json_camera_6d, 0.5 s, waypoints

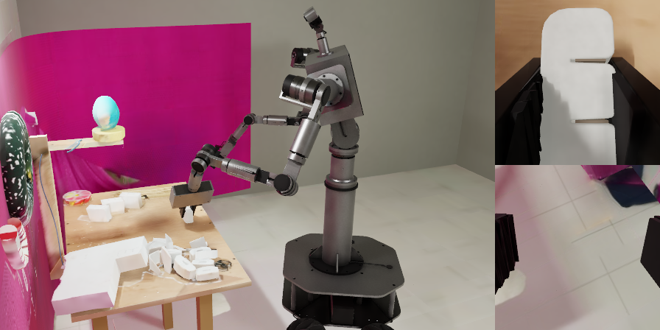R -172 -11 2663, -60 74 31, 10 -32 94, 72. L -226 175 1882, -23 59 78, 92 -13 37, 26. Base. Camera 843, 0 -94 -34
{"right": {"position": [-0.172, -0.011, 2.663], "rotation": [-0.793, -0.597, -0.121, 0.097, -0.320, 0.942], "gripper": 0.072}, "left": {"position": [-0.226, 0.175, 1.882], "rotation": [-0.318, -0.798, 0.512, 0.920, -0.130, 0.368], "gripper": 0.026}, "base": [0.000, 0.000, 0.000]}

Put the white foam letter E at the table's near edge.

{"right": {"position": [-0.172, -0.011, 2.663], "rotation": [-0.792, -0.598, -0.122, 0.097, -0.320, 0.942], "gripper": 0.072}, "left": {"position": [-0.225, 0.179, 1.883], "rotation": [-0.320, -0.797, 0.513, 0.921, -0.133, 0.367], "gripper": 0.051}, "base": [0.000, 0.000, 0.001]}
